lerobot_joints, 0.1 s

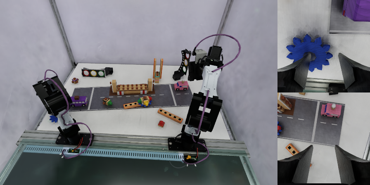R joints -20 63 66 -47 -27 -23, 292 -341 239, 76 21 -62, 26 -96 -1, 48. L joints 44 70 35 -38 11 34, 157 439 26, 33 5 -94, 14 -99 0, 60. Camera -459 -83 819, 72 5 -69, 6 -100 -1
{"right_j1.pos": -19.9, "right_j2.pos": 62.8, "right_j3.pos": 66.2, "right_j4.pos": -47.0, "right_j5.pos": -27.0, "right_j6.pos": -23.0, "right_grip.pos": 55, "left_j1.pos": 44.0, "left_j2.pos": 70.4, "left_j3.pos": 34.5, "left_j4.pos": -38.0, "left_j5.pos": 11.4, "left_j6.pos": 34.3, "left_grip.pos": 69}

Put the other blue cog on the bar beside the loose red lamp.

{"right_j1.pos": -19.9, "right_j2.pos": 62.8, "right_j3.pos": 66.2, "right_j4.pos": -47.0, "right_j5.pos": -27.0, "right_j6.pos": -23.0, "right_grip.pos": 54, "left_j1.pos": 44.0, "left_j2.pos": 70.4, "left_j3.pos": 34.5, "left_j4.pos": -38.0, "left_j5.pos": 11.4, "left_j6.pos": 34.2, "left_grip.pos": 64}
